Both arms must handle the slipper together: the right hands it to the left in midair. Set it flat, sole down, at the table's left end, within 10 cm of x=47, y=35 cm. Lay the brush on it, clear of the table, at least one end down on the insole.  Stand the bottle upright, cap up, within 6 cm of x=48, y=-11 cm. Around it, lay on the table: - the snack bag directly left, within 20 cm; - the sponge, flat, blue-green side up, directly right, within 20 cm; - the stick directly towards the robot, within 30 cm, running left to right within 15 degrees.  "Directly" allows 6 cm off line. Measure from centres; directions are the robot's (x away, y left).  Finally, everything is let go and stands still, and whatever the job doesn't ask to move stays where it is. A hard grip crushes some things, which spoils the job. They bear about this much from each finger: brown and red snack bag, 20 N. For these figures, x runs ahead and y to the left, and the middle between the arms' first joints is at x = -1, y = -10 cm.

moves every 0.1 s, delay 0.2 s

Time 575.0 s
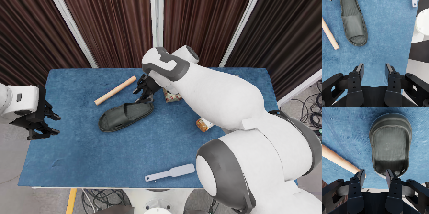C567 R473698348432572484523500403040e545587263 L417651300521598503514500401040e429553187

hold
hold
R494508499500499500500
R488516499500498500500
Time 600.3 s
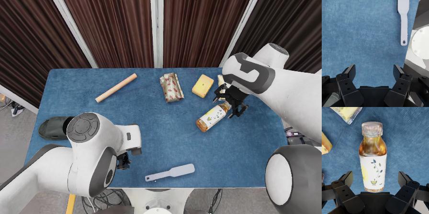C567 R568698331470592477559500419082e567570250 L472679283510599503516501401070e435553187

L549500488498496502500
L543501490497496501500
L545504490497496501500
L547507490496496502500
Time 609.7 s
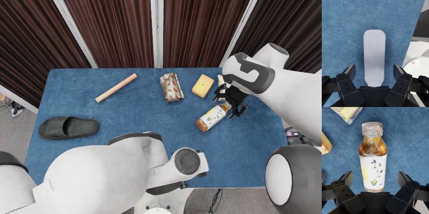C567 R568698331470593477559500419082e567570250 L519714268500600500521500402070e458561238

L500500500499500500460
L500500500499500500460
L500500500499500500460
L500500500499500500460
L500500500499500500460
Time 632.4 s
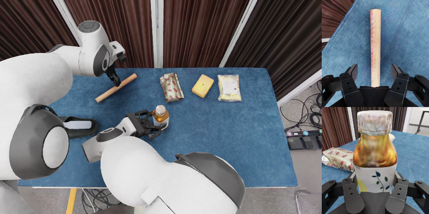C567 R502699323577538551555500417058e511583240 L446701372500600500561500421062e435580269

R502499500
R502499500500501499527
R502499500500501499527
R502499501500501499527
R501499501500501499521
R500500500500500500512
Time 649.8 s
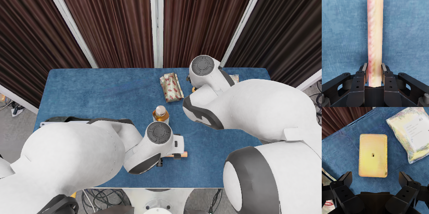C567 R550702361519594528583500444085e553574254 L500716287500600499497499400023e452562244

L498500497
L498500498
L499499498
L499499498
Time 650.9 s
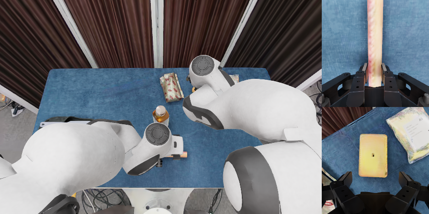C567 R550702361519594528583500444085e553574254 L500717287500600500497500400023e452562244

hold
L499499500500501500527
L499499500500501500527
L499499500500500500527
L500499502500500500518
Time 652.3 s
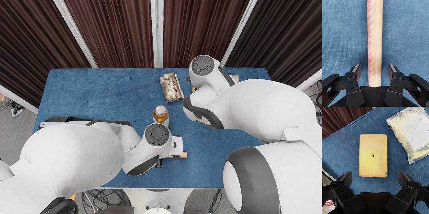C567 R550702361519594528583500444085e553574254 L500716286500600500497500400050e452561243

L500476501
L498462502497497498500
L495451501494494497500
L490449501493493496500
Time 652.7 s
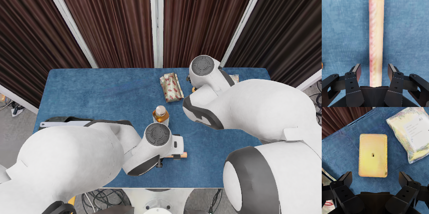C567 R550702361519594528583500444085e553574254 L500715287500600501498501400050e452561242

L485448502491491495500
L484449502490489493500
L486458501490490493500
R500508504 L488458503489489491535
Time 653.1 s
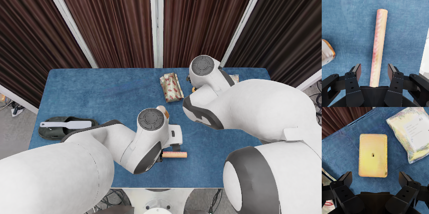C567 R550702361519594528583500444085e553574254 L499700289505600494509493401050e448555229

R500516508500502500500 L490457504488487490535
R500517508 L494465504490490491532
R501522510 L493463507489488490522
R503524511 L493461507487486488513
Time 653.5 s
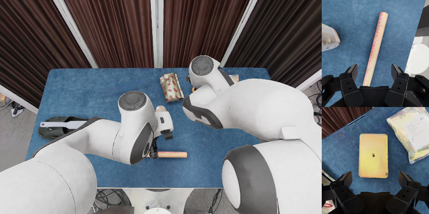C567 R550704362519594528583500444085e553575255 L494688290512598485522483404067e445552218

R503518510 L496469505489490490500
R503517510 L496469507490490489500
R503515510 L498471506491490489500
R503514510 L499472506490489489500
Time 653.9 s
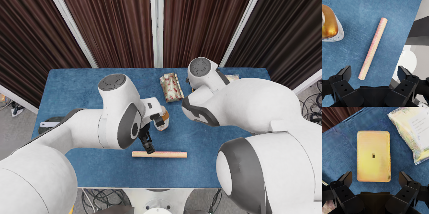C567 R551710363520595526582498443085e552580259 L490678292521595478534472410085e443551213

R502510508 L501478505493492491500
R501508508 L502480504493493492500
R501507507503499501500 L504482503494493492500
R501506507503499501500 L504483503494493492500
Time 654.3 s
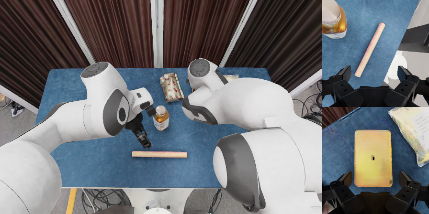C567 R552714364520595525582498442085e552582261 L488672294528592474541464416085e442551212

R501505507503499501500 L504484503494494493500
R501505506503499501500 L504485503494494493500
R501504506503499501500 L504485503495494493500
R501504506 L504485503495494493500
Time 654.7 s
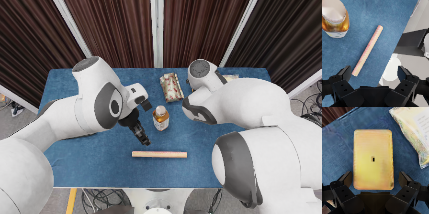C567 R552716365520595525581498442085e552584262 L487668295533590472544459421085e441551212

R500504506 L504486503496495494500
R500503505 L505489502496496495500
R500502505 L507491502497498495500
R500500504 L507493501498499495500
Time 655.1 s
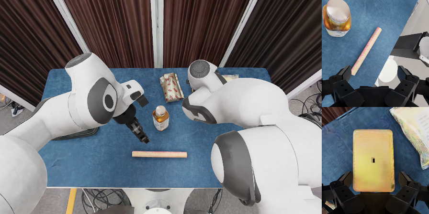C567 R552717365520595525581498442085e552585263 L486666296536588471547455424085e441551212

R500500504 L507494501498499495500
R500499504 L507495501498499495500
R500500503 L507495501498499495500
L506496501499499496500
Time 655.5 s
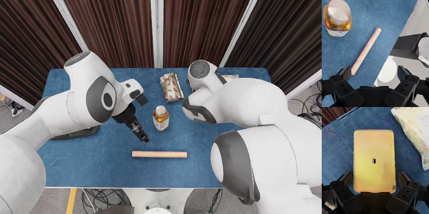C567 R552717366520594526582499442085e552585263 L486665296537588470548454425085e441551212

L504498501
L502500501
hold
hold
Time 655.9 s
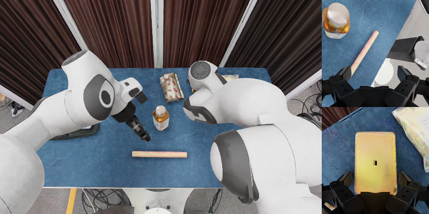C567 R552717367519594528582500443085e552586264 L487664296541586470548452427085e441551212

hold
hold
hold
hold
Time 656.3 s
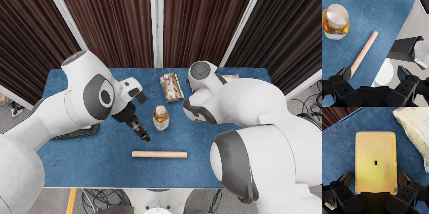C567 R552717367519594528582500443085e552586264 L488663296541586470547451426085e441551212

hold
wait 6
R500499499500500500460 L504497504498497499500
R500499499500500500460 L507495509496494497500
R500487499500500500460 L511490514492489495500
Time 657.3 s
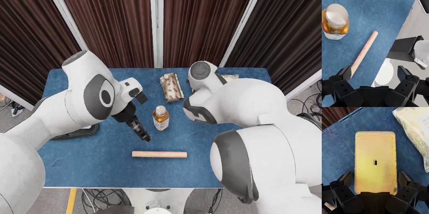C567 R552717367519594528582500443084e552586264 L488664296541586469546451426085e441551213

R500474499500500500460 L513486518488484493500
R502461497500500505460 L513484518486482492500
R503451493499500510460 L511484517485482492500
R504451489498500512460 L509486513487485494500
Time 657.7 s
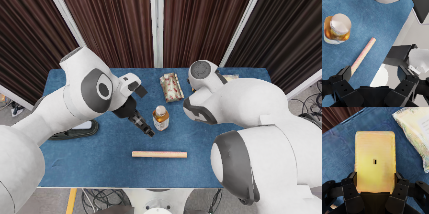C567 R552715368519594529582501443060e553584263 L491661300549581469550445434085e440551216

R508450483497499516460 L509486512486484494500
R509451478496499520490 L510485512485483493500
R507462478496498517490 L508487509487486494500
R508461475496497519490 L508487511487485494500
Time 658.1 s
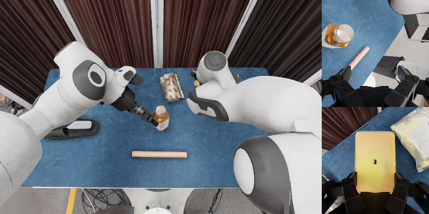C567 R553701368507595531580513441060e560577257 L494657305561573469554433449085e439552221

R506461472497497521490 L509486512485483493500
R503458470497497525490 L511485513484481492500
R505456469498497526490 L511485514483480491500
R504455468499496526490 L511486515482479491500
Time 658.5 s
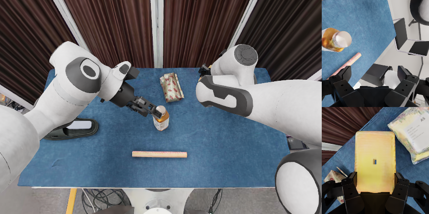C567 R556690363488595530575529440060e572570248 L498653308571565471555424465085e438552223

R501456468500496527490 L511486515482479491500
R496457468500496527490 L511488515482480490500
R492457468501496528490 L511489514482480490500
R487457469502496528490 L511492514482480490500
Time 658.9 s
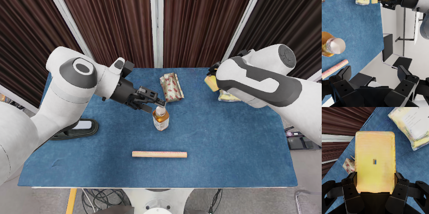C567 R558679356463588530564547439060e581565238 L502649314582553479551415488085e438553225

R484456470502497528490 L511495514481480491500
R479456472503497528490 L511498514482480491500
R475456473504497528490 L512501515482479492500
R468457475505497528490 L513505516482479492500
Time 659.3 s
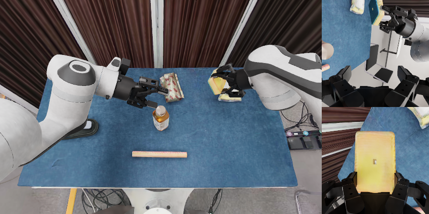C567 R557670348443577529551561439060e584562230 L505645319590541487542410508085e437553227

R465458476505498528490 L515507515482479492500
R460459478505498527490 L517508515482480492500
R459460480506499526490 L517509515482481493500
R468466486506499520490 L513508509486486495500
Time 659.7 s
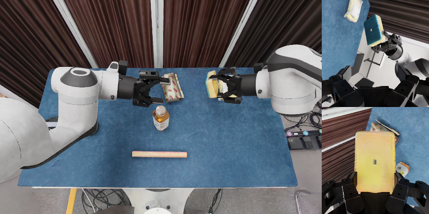C567 R549660339422556529529573438060e583559224 L509644327596528503526409532085e437554230

R473467489506499517490 L511507508488488496500
R477467492507500515490 L510506507489490497500
R479466493507500514490 L509505506489491498500
R481468494507500513490 L509505505490492498500
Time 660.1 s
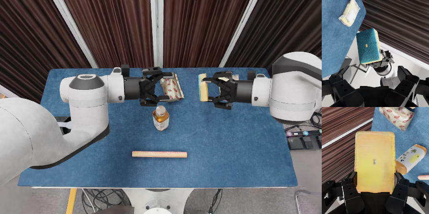C567 R540655334413541528516576437060e582558222 L513645331597522514514411544085e438555232

R485472497507500510490 L508505503492494499500
R489473498508500508490 L507505502493495499500
R491473500508500507490 L506504501494496500500
R493473500508501507490 L506504501494496500500
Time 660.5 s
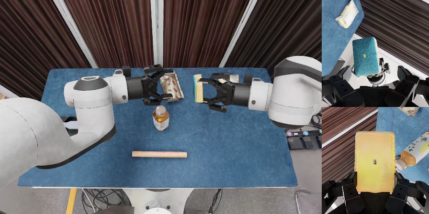C567 R535651331409531529506577437060e579556220 L515645334596519521506414551085e439555233

R493473500508501507490 L506503501494496500500
R493473500508501506490 L507503501494496500500
R493474500508500506490 L507503501494497500500
R494476502508500505490 L506503500495498500500
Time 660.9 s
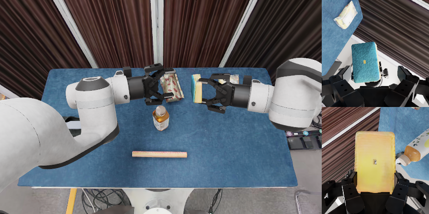C567 R534648329408526529502578437060e577556219 L516645336596518523503415553085e439555233

R495479503508500504490 L505504499496498501500
R496480505508500503490 L504504499496499501500
R496481505508500503490 L504504498496499501500
R496481506508500503490 L504504498496499501500
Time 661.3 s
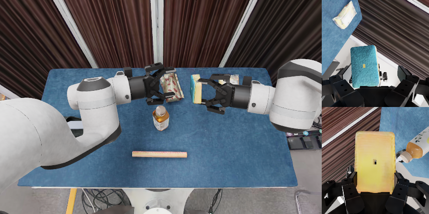C567 R533646328407524529501578437060e574555219 L516645336595518525501416555085e439555233

R496480506508500503490 L503503498497500501500
R497484505507501503490 L502502498
R499488504505501501490
R499494503
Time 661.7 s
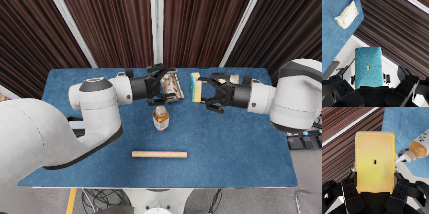C567 R532644329407521530499580440060e573555218 L517646336595519525502418557085e440555233

R500498501
hold
hold
hold
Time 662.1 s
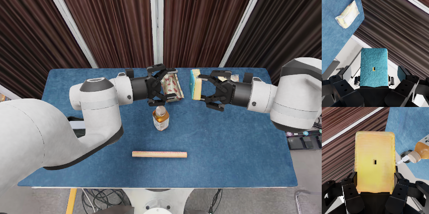C567 R532642329407520531499582443060e571554218 L518646336595519525502418558085e440555233

hold
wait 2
L510502501
L520504503502500500500
L528506506
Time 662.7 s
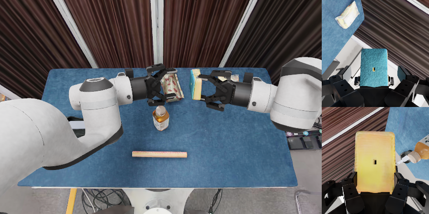C567 R532641329407520531499582443060e570554218 L517646336595519525502418558085e440555233

L531508509
L527508509
L522508510
L518507510503499500500
